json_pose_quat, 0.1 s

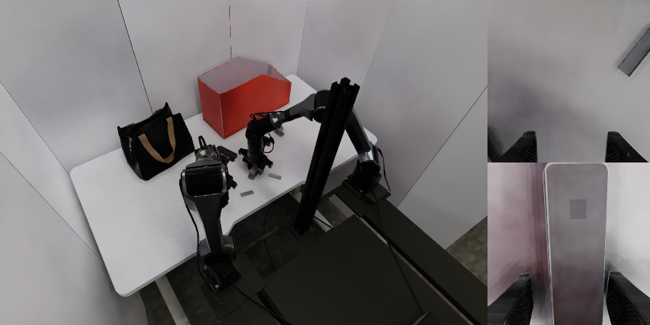R 278 -23 14, -3 -3 -100, -92 -39 4, 44. L 241 151 87, 8 -23 -97, -93 -37 1, 39. Camera -331 437 992, 53 -35 -78, -55 -84 0
{"right": {"position": [0.278, -0.023, 0.014], "rotation": [0.022, 0.835, -0.550, -0.004], "gripper": 0.044}, "left": {"position": [0.241, 0.151, 0.087], "rotation": [0.072, 0.822, -0.556, 0.099], "gripper": 0.039}}

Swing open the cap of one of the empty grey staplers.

{"right": {"position": [0.279, -0.023, 0.042], "rotation": [0.019, 0.835, -0.551, -0.004]}, "left": {"position": [0.241, 0.149, 0.087], "rotation": [0.073, 0.823, -0.555, 0.099], "gripper": 0.040}}
